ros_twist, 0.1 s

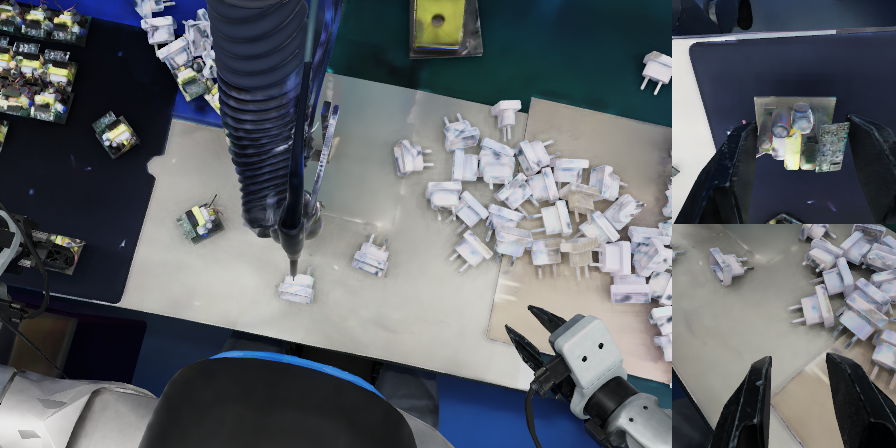R 162 -203 93, 54 60 -58, 74 -67 0, 28. L 126 353 49, -3 -8 -100, 3 100 -8, 46. Camera 100 -6 718, 20 4 -98, 21 -98 0

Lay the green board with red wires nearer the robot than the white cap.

right_twist: {linear: {x: 0.000, y: 0.000, z: 0.000}, angular: {x: 0.00, y: 0.00, z: 0.00}}
right_gripper: {position: 0.028}
left_twist: {linear: {x: 0.002, y: -0.083, z: -0.003}, angular: {x: -0.16, y: 0.19, z: 0.69}}
left_gripper: {position: 0.042}
